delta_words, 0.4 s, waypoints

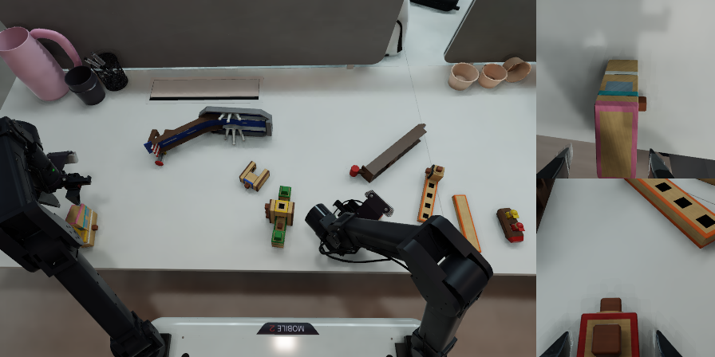R 246 846 314, 66 55 52, 62 -1 -78, 54. L -535 748 327, -4 98 -18, 99 6 11, 49. Camera 865, -4 89 46, 100 4 0

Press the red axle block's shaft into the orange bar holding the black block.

R right 1 down 1 away 1 close 42 L right 0 tipright 1 open 1
